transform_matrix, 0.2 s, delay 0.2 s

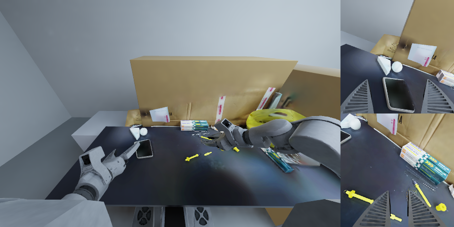R 292 -205 116, 60 30 -75, 64 -74 22, 39. L 208 245 152, 92 -4 -39, 11 -93 34, 119. Base. Camera -116 23 578, 83 0 -55, 0 -100 1
right matrix: 0.485 0.640 0.596 0.292 0.605 -0.737 0.300 -0.205 0.631 0.215 -0.745 0.116; gripper: 0.039
left matrix: 0.372 0.108 0.922 0.208 0.358 -0.933 -0.035 0.245 0.857 0.343 -0.386 0.152; gripper: 0.119
base: 0.000 0.000 0.000

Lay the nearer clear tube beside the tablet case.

right matrix: 0.403 0.819 0.409 0.324 0.802 -0.531 0.272 -0.201 0.440 0.219 -0.871 0.096
left matrix: 0.372 0.108 0.922 0.208 0.358 -0.933 -0.035 0.245 0.856 0.343 -0.386 0.152
base: 0.000 0.000 0.001
